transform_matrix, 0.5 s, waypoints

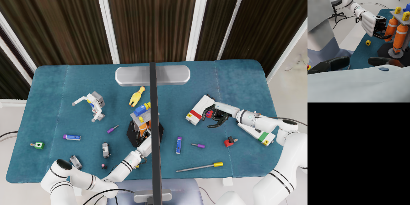R 394 -248 256, -39 84 -38, 92 37 -12, 32, tips -10 97 122, -26 122 149, -24 69 86, -40 74 74, -55 78 62. L 422 25 139, 87 24 -43, 27 -96 3, 37, tips -12 93 124, 3 126 151, 10 72 83, 28 75 80, 45 79 71. Camera -43 0 1238, 49 -2 -87, -6 -100 -1
right matrix: -0.039 0.920 -0.391 0.394 0.392 0.374 0.841 -0.248 0.919 -0.121 -0.375 0.256; gripper: 0.032; thumb: -0.010 0.097 0.122; index: -0.026 0.122 0.149; middle: -0.024 0.069 0.086; ring: -0.040 0.074 0.074; little: -0.055 0.078 0.062
left matrix: 0.403 0.274 0.873 0.422 0.142 -0.961 0.235 0.025 0.904 0.029 -0.427 0.139; gripper: 0.037; thumb: -0.012 0.093 0.124; index: 0.003 0.126 0.151; middle: 0.010 0.072 0.083; ring: 0.028 0.075 0.080; little: 0.045 0.079 0.071

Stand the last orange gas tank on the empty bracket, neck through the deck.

right matrix: -0.039 0.920 -0.391 0.394 0.392 0.374 0.841 -0.248 0.919 -0.120 -0.375 0.257; gripper: 0.039
left matrix: 0.397 0.272 0.877 0.426 0.136 -0.962 0.237 0.026 0.908 0.025 -0.419 0.154; gripper: 0.000; thumb: -0.012 0.092 0.124; index: 0.003 0.125 0.151
